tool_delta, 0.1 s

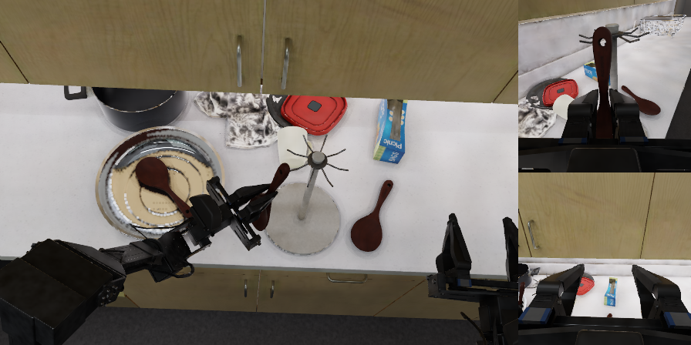R 312 555 217, 8 -8 99, 100 -2 -8, 65. L 39 782 370, 82 6 57, 57 8 -82, 13. Camera 1021, 2 88 47, 100 -2 0

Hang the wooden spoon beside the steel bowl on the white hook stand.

R500500500500500500500 L498503507500500500487
